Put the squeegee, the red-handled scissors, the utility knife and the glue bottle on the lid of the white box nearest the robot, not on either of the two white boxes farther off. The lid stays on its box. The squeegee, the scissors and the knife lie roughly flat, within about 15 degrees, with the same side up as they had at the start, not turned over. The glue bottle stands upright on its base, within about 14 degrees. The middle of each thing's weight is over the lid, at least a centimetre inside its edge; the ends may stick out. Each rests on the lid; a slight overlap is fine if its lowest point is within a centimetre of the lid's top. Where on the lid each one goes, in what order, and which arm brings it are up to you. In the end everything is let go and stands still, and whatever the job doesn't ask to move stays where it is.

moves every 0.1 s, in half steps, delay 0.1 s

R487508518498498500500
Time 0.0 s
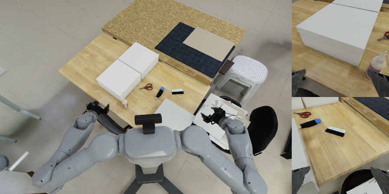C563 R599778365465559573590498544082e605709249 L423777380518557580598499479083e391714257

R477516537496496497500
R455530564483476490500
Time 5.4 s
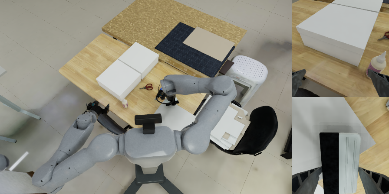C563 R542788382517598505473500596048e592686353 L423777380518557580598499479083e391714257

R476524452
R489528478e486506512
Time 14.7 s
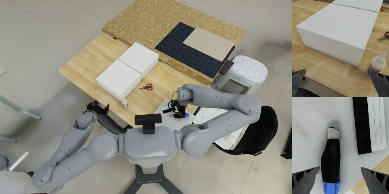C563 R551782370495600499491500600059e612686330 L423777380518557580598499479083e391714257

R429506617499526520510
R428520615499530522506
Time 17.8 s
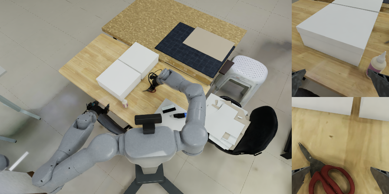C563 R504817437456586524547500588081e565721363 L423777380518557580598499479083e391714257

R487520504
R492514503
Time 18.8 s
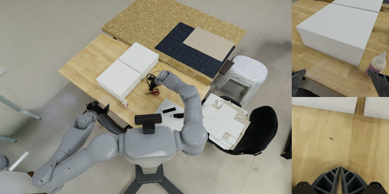C563 R502820438456586524547500588000e561724363 L423777380518557580598499479083e391714257

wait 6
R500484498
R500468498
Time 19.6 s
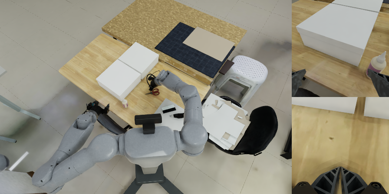C563 R502819437456587523547500588000e562723363 L423777380518557580598499479083e391714257

R511458493497490495514
R520458487495482489512
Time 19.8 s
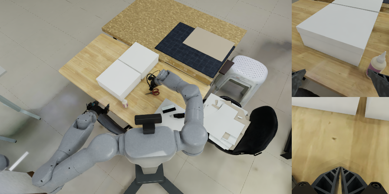C563 R503815436456587520544501590003e564721364 L423777380518557580598499479083e391714257

R531468482493466475540
R532476476490450466533
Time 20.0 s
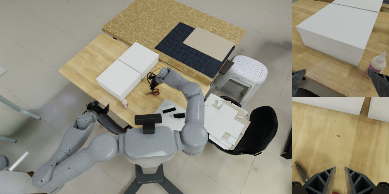C563 R507813433461591512533501594024e563717365 L423777380518557580598499479083e391714257

R527476483495444461540
R525476483498444457537
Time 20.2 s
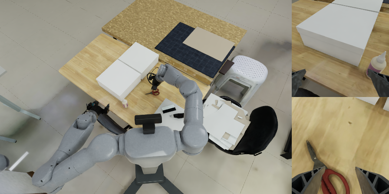C563 R511811430473596503513501599053e557714366 L423777380518557580598499479083e391714257

R521478481501446460530
R521480483505450464513
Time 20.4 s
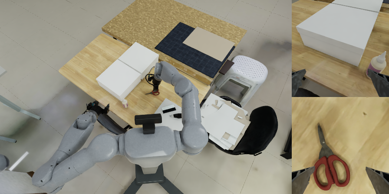C563 R514810428487599499494500600078e552711367 L423777380518557580598499479083e391714257

R519484480503466476500
R515486482504480486500
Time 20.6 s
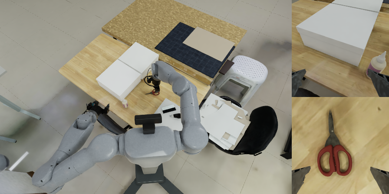C563 R515808426497600499480501598081e551707367 L423777380518557580598499479083e391714257

R511492491503490494500
R506494499
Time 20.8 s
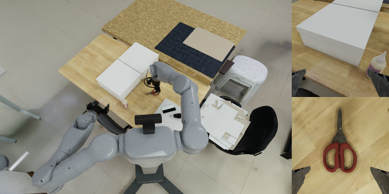C563 R517808425499600499476500597081e552705367 L423777380518557580598499479083e391714257

R502498502
hold
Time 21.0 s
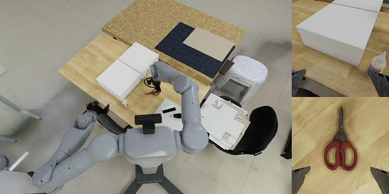C563 R517807425499600500476500597081e552705368 L423777380518557580598499479083e391714257

hold
R502522500
R504548501
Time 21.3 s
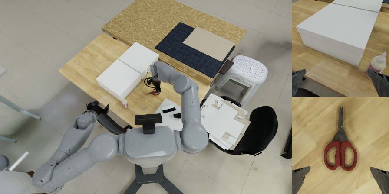C563 R517808425499600500476500597081e552706367 L423777380518557580598499479083e391714257

R503560496
R499558496498502498500
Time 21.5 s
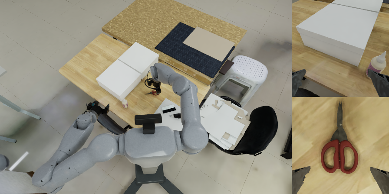C563 R518814425499600500476500597081e550710367 L423777380518557580598499479083e391714257

R498540498
R496526497
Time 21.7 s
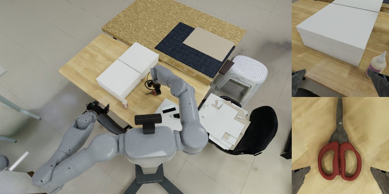C563 R518819425500600499477501597081e548714366 L423777380518557580598499479083e391714257

R498510500500500500460
R498504500500500500460
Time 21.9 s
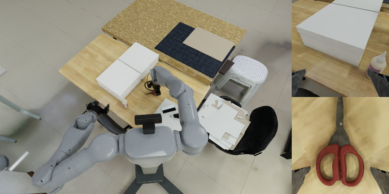C563 R518820425500600499477501597068e547715366 L423777380518557580598499479083e391714257

R500500500500500500460
R500500500500500500460
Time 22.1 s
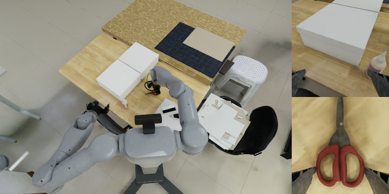C563 R517820425500600499477501597063e547716366 L423777380518557580598499479083e391714257

R500500500500500500460
R498500500500500500460
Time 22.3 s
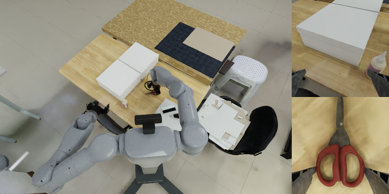C563 R517820425500600499477501597063e547716366 L423777380518557580598499479083e391714257

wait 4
R500480500
R500460500
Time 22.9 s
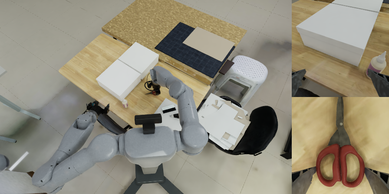C563 R517819424500600499476501597063e548714366 L423777380518557580598499479083e391714257

R503420494502496500490
R502394484502492500490
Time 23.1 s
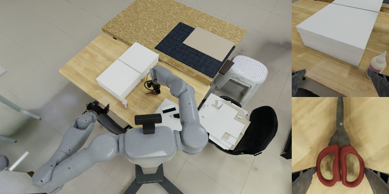C563 R517813423501600499475502597063e551708367 L423777380518557580598499479083e391714257

R505384460502480502490
R508392441502470502490
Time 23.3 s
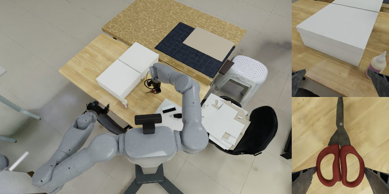C563 R518802419501600499469501595063e557698367 L423777380518557580598499479083e391714257

R512412413502466502490
R514430399502466500490
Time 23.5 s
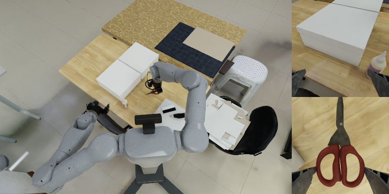C563 R518794411500600499457500590063e564688365 L423777380518557580598499479083e391714257

R518452385500464500490
R516464383500464502490
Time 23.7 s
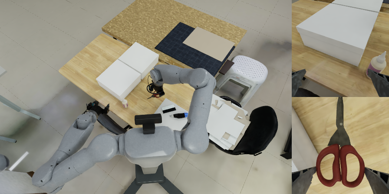C563 R520789399501600500446501584063e570681362 L423777380518557580598499479083e391714257

R517476377500464502490
R515482377500464500490
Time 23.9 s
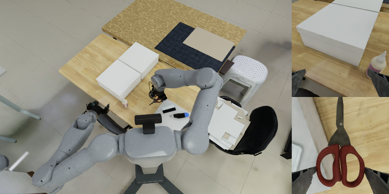C563 R521787387500600499435501576063e575676358 L423777380518557580598499479083e391714257

R515490375500466500490
R515498377500468502490
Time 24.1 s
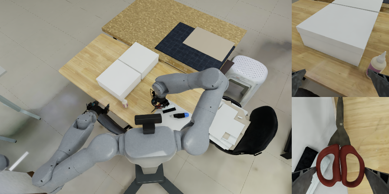C563 R523786374501600500426501567063e579673355 L423777380518557580598499479083e391714257

R512512399500480502490
R509522420500490500490
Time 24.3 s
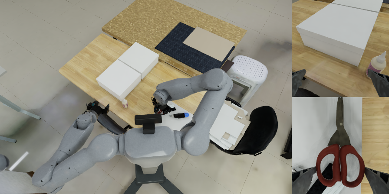C563 R524787364500600500420500561063e581672354 L423777380518557580598499479083e391714257

R506530454
R503536476
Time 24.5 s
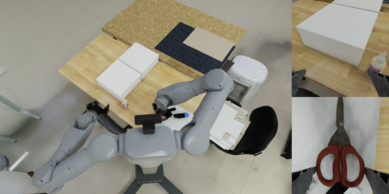C563 R525790358500600500419500559063e582673354 L423777380518557580598499479083e391714257

R501528494
R500518498
